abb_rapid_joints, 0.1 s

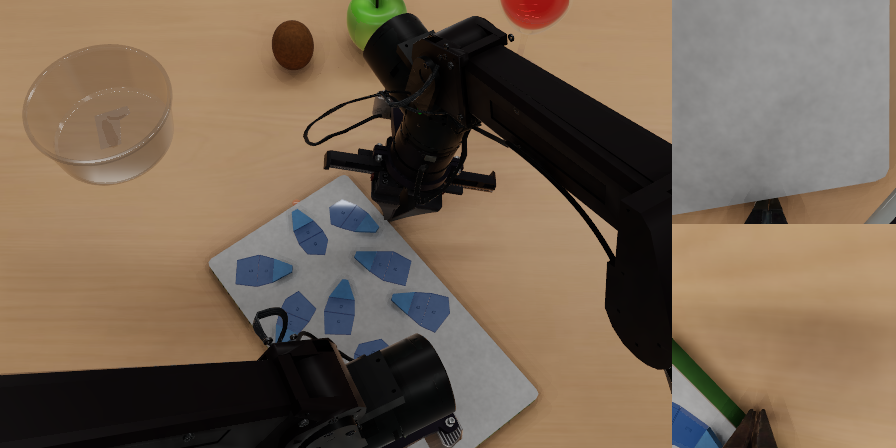R joints 31 137 117 -63 -11 33, 402 -20 13, -4 24 -97, -3 -97 -24, 0. L joints -65 100 61 -46 -2 0, 137 26 14, 2 -5 -100, -90 -44 0, 0. Camera 3 2 722, 48 4 -88, 2 -100 -4
T_ROB_R: MoveAbsJ [30.9,136.7,117.3,-63.2,-11.5,33.1], vmax, fine, tool0;
T_ROB_R: g_MoveTo 0.0;
T_ROB_L: MoveAbsJ [-64.8,100.4,60.7,-46.1,-1.9,-0.3], vmax, fine, tool0;
T_ROB_L: g_MoveTo 0.0;

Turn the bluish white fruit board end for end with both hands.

T_ROB_R: MoveAbsJ [33.6,138.9,119.7,-61.1,-18.9,41.0], vmax, fine, tool0;
T_ROB_L: MoveAbsJ [-67.3,105.0,66.8,-43.2,-2.6,-0.3], vmax, fine, tool0;
